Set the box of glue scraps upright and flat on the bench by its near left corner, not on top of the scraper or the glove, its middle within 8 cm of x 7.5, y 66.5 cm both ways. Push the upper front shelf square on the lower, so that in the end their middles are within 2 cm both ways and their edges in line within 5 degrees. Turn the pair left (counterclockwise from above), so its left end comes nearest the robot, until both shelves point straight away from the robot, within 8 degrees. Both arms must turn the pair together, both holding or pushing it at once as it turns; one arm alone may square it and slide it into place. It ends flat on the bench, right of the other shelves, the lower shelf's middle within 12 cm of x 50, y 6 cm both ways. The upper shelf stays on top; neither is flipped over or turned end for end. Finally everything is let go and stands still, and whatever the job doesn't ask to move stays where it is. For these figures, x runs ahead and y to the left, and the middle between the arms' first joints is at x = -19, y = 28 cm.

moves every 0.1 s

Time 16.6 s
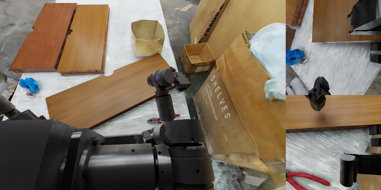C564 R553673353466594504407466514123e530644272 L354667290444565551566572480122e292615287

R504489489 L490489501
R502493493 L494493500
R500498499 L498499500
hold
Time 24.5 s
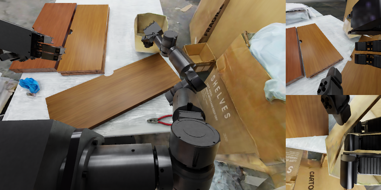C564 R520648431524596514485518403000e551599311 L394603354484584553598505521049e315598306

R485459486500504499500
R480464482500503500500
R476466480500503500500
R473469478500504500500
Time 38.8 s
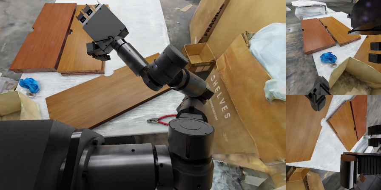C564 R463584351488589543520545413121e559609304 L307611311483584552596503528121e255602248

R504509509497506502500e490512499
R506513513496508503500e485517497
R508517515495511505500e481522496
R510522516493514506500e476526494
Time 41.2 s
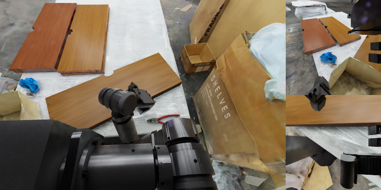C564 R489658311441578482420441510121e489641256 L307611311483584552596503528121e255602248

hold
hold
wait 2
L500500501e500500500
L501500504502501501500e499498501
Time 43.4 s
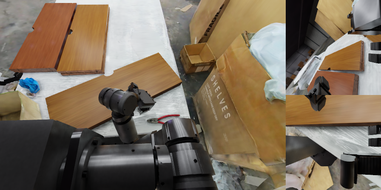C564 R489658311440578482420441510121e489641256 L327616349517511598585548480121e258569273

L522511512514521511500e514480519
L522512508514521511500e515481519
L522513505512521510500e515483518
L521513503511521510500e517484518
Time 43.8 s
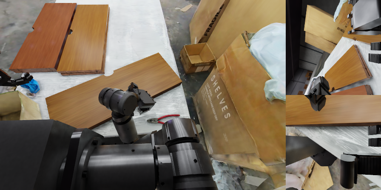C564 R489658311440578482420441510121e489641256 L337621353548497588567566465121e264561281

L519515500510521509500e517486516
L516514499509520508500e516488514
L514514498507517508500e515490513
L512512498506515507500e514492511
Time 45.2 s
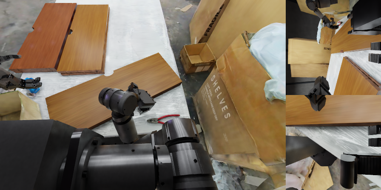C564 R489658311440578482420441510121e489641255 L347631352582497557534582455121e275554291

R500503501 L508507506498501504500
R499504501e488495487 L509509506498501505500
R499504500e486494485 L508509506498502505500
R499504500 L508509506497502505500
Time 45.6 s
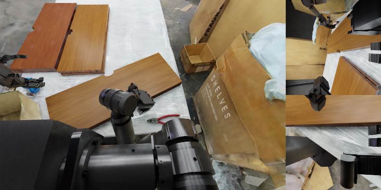C564 R489660311440578482420441510121e486639251 L350634355583505555527583452121e283553297

R500504501 L509509506497501505500
R500502500 L506506504498501503500
R500502500500501500500 L504507502498501503500
R500503501 L504511502498501504500
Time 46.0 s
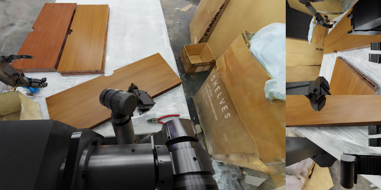C564 R489661311440578483420441511121e486640251 L353637357584511553522583448121e290554301

R499504501 L505513501498502504500
R499504501 L505514501497502505500
R500504500 L504514502497502505500
R500504500 L504513501497502504500
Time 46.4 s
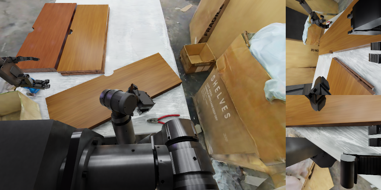C564 R489662312440578483420441511121e486640250 L355643358584518550515582444121e296556305

R499503500 L503509501498501503500
R499502501 L502510500
R500503501500501500500 L502512499
R500504500 L502513499
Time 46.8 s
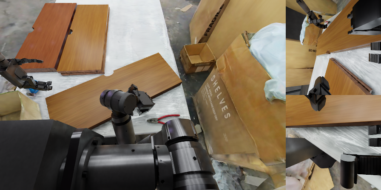C564 R489664312440578483420441512121e487640249 L356647357584521549514581443121e299559307

R499504500 L501514499
R499503501 L501513499
R500503501 L501511499
R500503501 L501510500
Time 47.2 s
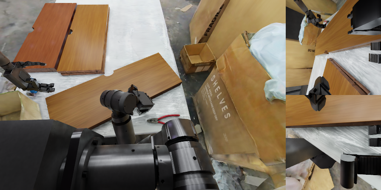C564 R488665312440578483420441512121e487640249 L357653357584521549514581443121e300561308

R500503500 L500510499
R500502500 L500509498
R500502500 L500507499
R499502500 L500507499
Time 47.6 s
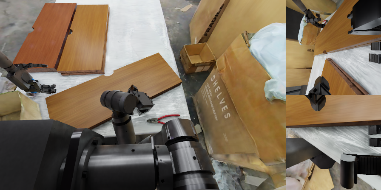C564 R488666312440578483420441512121e487640248 L357656357584520550514581443121e300563308

R499502501500501500500 L500507499
R500502501 L499505499
L499505499
L500505500
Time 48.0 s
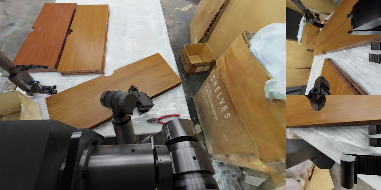C564 R488667312440578484420441513121e487640248 L357659356584520550514581443121e300565308

R500501500 L500504500
R500502500 L500503499
L500503499
L499503500
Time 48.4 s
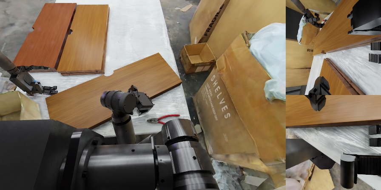C564 R488667312439578484420441513121e487640248 L357660356584520550514581443121e300565309

R500501500 L499503500
L500502500
L500502500
R500501501 L500502500
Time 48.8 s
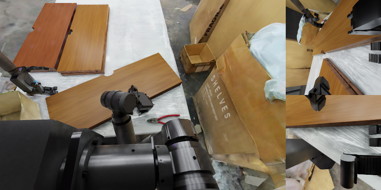C564 R488667312439578484420441513121e487640248 L357661356584520550514581443121e300566309

L500503500
L500503500
R499501500 L500502500
L500502500
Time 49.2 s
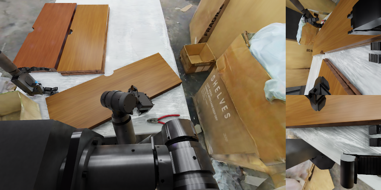C564 R488667312439578484420441513121e487640248 L357662356584521549514581443121e300567309

L499502499
R500501500 L499502499
L500502500
hold
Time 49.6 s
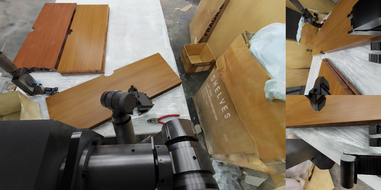C564 R488668312439578484420441513121e487640248 L357663355584520550514581443121e300567309

hold
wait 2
R499501503 L501501497
R498502505500498500500 L503502493
R498502504 L504501493
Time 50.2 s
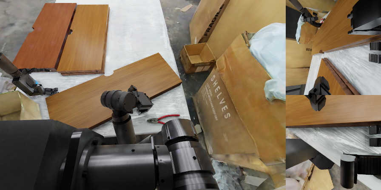C564 R488668313440578483420441512121e487640248 L357664355583521551514582444121e300566309

R499501505 L504500494
R501500506 L505499494
R502498507499499500500e505501511 L507499495
R503497508e506501514 L508498496500500499500
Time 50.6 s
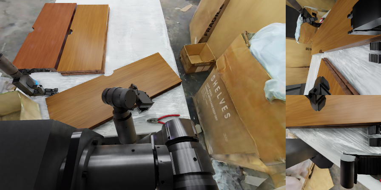C564 R489669315440578480420442512120e488640251 L358663354582521552514582445121e300566309

R502498506 L506498497
R500500500 L500500500500500500500
R500500500 L500500500500500500500
R501499501 L503499498
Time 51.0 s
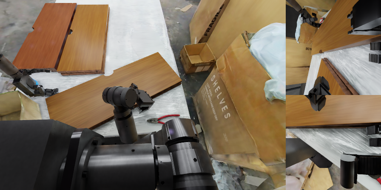C564 R489668316441578480419442512120e488641252 L358664354582521552514582445121e300566309

R501499500 L500499500
L500499500
hold
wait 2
R497501499500501501500 L499500499
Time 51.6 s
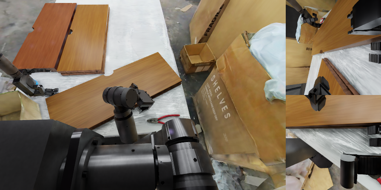C564 R489668316440578481420442512120e488641252 L358663354583521552514582445122e300566309

R495501497 L497501498499501499500
R497500501 L500501496
R499500505 L504500495
R501499507499501501500 L505499496
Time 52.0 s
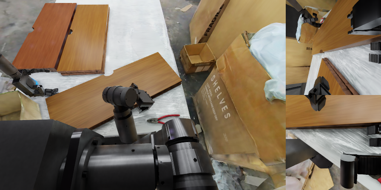C564 R489668316440578480420442514120e488640253 L358663354582521553515582445121e299566308

R502498509 L506499496499500500500
R500498507 L505499497
R501498507501500502500e506502509 L506498497
R503498510e507502511 L507498497
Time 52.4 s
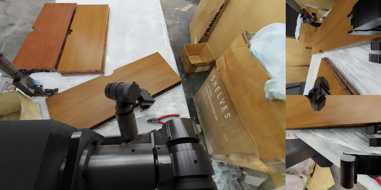C564 R490668317440577478420442514119e488640256 L358663353582522554514582445122e300565309

R503498511 L508498498500500499500
R500500500500500500500 L500500500500500500500
R500500500500500500500 L500500500500500500500
R501498506 L502500499
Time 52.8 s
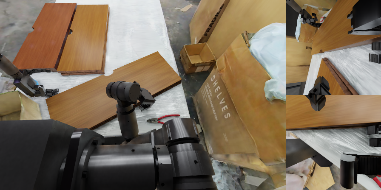C564 R491668318440577478420441515120e489640256 L359663353581522554515582445122e301565309

R501498501 L500499500
L500499501
L500499501
R500500500
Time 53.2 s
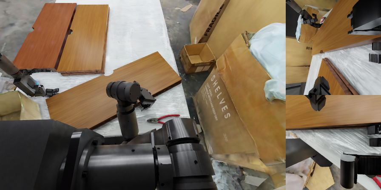C564 R491668318440577478420441514120e489640257 L360663353582521554515582445123e301565309

R500500499
hold
hold
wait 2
R497501498501501501500 L497502497
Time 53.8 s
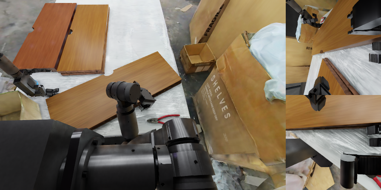C564 R491668318439577479421441514120e489640256 L360663353582521554515582445123e300565309

R494501496502501502500 L495504494500501499500
R495501497 L496503496
R498500500 L499501497
R499499503 L502500496
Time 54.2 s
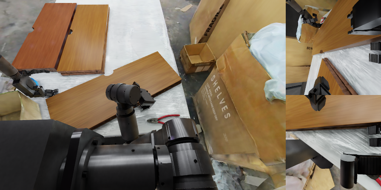C564 R490668317438576481421440514121e489640255 L358663352582520554516582445121e299565308

R499499504 L503499496
R500499504 L503499497
R500499505501501501500 L503499497
R500499506 L504499496
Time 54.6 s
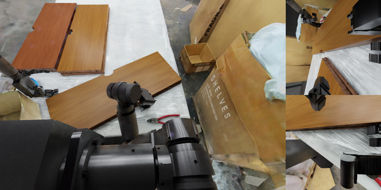C564 R491668318438576480421440515120e489640256 L358663352581521555516583446122e299565308

R501498507501500502500 L504499497499500500500
R501498507e505500509 L504499497
R501498507e506501509 L504499497
R501498507501501501500 L504499498
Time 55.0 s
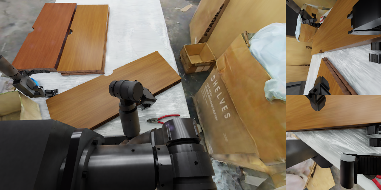C564 R492668320437575479422439515120e490640259 L359663352581522555515582445122e300564308

R502499507 L504500499499500499500
R502499507500501502500 L504500499
R502498507 L505500498
R502498508 L505499499500500499500
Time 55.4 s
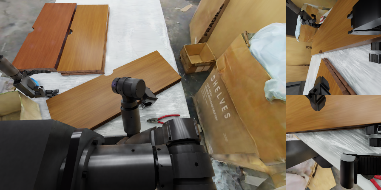C564 R493667322436574479423438516120e490639261 L360663352580522555516582445122e300565309

R502498508 L504499499
R502499505500500501500e506501507 L504500499500499500500
R503499505e507501508 L504500500
R503499506 L504499500
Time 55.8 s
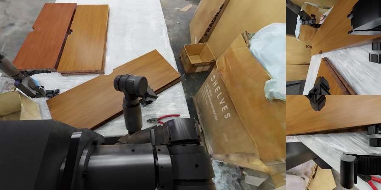C564 R494667324435573479424437516120e491639264 L361663352580522556516582445123e301564309

R503499505500500501500 L504500499
R503499505 L504500499
R503499506500500501500 L504499499499499499500
R503499506 L504500499
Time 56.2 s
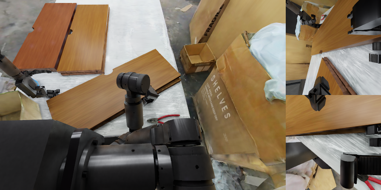C564 R496667326434572478425436517119e491639266 L361663352579522557517582445123e302564309

R503499505500500501500 L504500499
R502499505 L504499499
R502499505500500501500 L504499499
R503499505e507500508 L504500499500499499500
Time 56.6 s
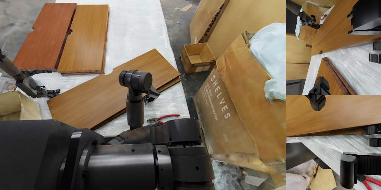C564 R497666328433571478426435517120e492638268 L362663352579522558517582445124e302565309

R503499506500500502500e507500508 L504500499
R503499505 L504499499
R503499505 L504499499
R503499506500500501500 L504500499500500500500
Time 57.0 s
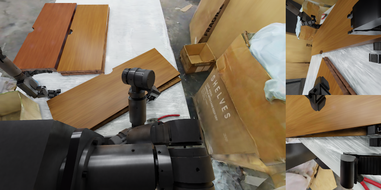C564 R498666330432569477427434518120e493638270 L363663352578522558518582445124e302565309

R502499506 L504500499
R502499505499501501500 L504499499499499499500
R503499505 L504499499
R503498506500500501500 L504500499
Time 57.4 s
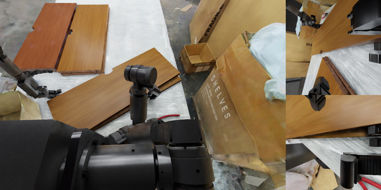C564 R499666332431568476428433519120e493637273 L364663352577522559519582445124e303565310

R503499506 L504500499500499500500
R503499506500500502500 L504499498
R503499506 L504499498
R502499506 L504500499
